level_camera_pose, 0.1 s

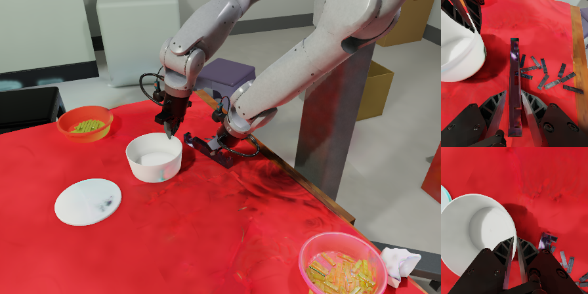R -147 619 894, -19 98 1, 51 9 86, 4. L -12 656 862, -38 85 37, 69 0 72, 28. Camera 683, 0 59 80, 100 0 0
R463655474481598501551509586004 L497664465462585537569500572028

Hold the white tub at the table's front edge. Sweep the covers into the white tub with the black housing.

R464655474481598502551508586000 L498664466462585537570500571017
